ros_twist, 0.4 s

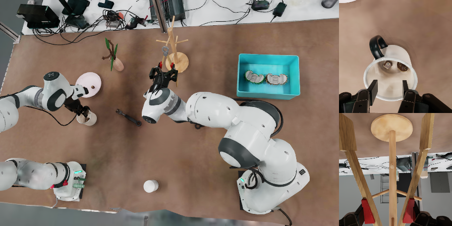R 580 -66 249, 93 -13 -34, 14 99 -1, 73. L 343 457 106, -25 5 -97, -20 -98 0, 44. Camera 31 -244 1247, 27 15 -95, 4 -99 -14

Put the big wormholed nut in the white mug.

right_twist: {linear: {x: 0.008, y: 0.000, z: -0.003}, angular: {x: 0.00, y: 0.00, z: 0.00}}
right_gripper: {position: 0.073}
left_twist: {linear: {x: 0.000, y: 0.000, z: 0.028}, angular: {x: 0.00, y: 0.00, z: 0.00}}
left_gripper: {position: 0.043}
